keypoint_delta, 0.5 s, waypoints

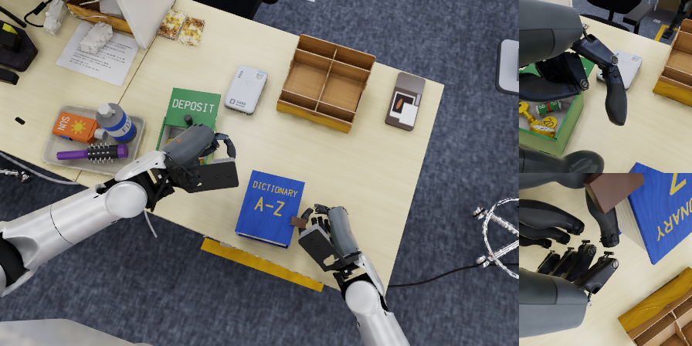R 87 790 124, -84 52 15, 10 -11 99, 0, tips 22 91 49, 6 125 123, -22 86 78, -43 102 81, -63 119 75. L -61 685 230, 62 77 -13, -32 10 -94, 28, tips 20 -59 62, 15 -135 136, -18 -102 59, -38 -117 64, -56 -130 67. Camera 851, 0 96 30, 100 0 0

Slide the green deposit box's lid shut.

R500514502499500500499500500t500500500i500501500m500500500 L476513586402545506400552543t500500499i501495502
